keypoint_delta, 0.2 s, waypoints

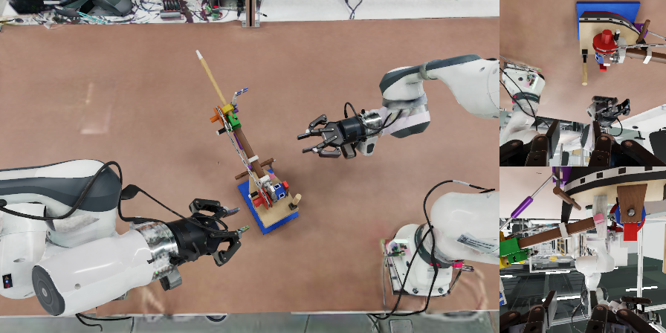R 153 793 360, -96 1 -28, 28 1 -96, 38. L -29 629 108, 67 65 35, -48 1 88, 37. Camera 1042, -1 94 34, 100 1 0

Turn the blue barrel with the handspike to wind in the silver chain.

R499488514502504505495503513 L500500500502500496498500504
